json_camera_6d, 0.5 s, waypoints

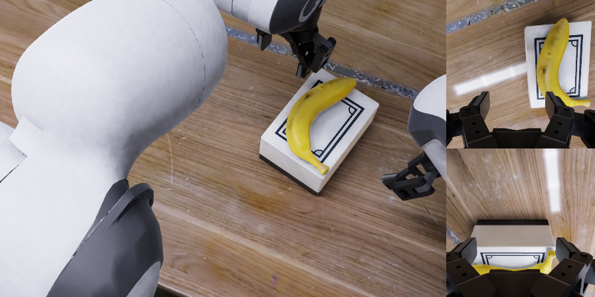R 259 13 982, -38 12 92, -60 72 -34, 85. L 87 -134 988, -2 43 90, 74 61 -28, 62. Camera 1046, 0 -42 -91
{"right": {"position": [0.259, 0.013, 0.982], "rotation": [0.704, 0.680, 0.203, -0.601, 0.724, -0.338], "gripper": 0.085}, "left": {"position": [0.087, -0.134, 0.988], "rotation": [0.672, -0.663, 0.329, 0.740, 0.611, -0.280], "gripper": 0.062}}

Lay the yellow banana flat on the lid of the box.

{"right": {"position": [0.259, 0.013, 0.982], "rotation": [0.705, 0.680, 0.203, -0.600, 0.724, -0.340], "gripper": 0.085}, "left": {"position": [0.088, -0.136, 0.988], "rotation": [0.670, -0.668, 0.324, 0.742, 0.609, -0.280], "gripper": 0.062}}
